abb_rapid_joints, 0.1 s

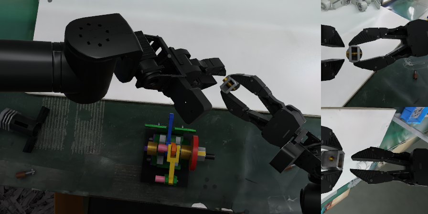R joints -153 -152 168 -131 6 -7 48, 404 -139 176, 62 74 -26, 69 -35 63, 40. L joints -118 33 -117 -118 31 17 -24, 418 -95 202, 26 -62 -74, -53 55 -65, 24. Camera 203 9 893, 18 2 -98, 9 -100 0
T_ROB_R: MoveAbsJ [-153.3,-151.6,167.6,-131.3,6.4,-6.8,48.0], vmax, fine, tool0;
T_ROB_R: g_MoveTo 39.6;
T_ROB_L: MoveAbsJ [-117.5,32.8,-117.5,-118.4,31.4,17.3,-24.1], vmax, fine, tool0;
T_ROB_L: g_MoveTo 23.9;

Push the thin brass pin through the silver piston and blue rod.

T_ROB_R: g_MoveTo 0.0;
T_ROB_L: MoveAbsJ [-116.2,31.2,-117.7,-116.9,31.0,17.4,-23.4], vmax, fine, tool0;
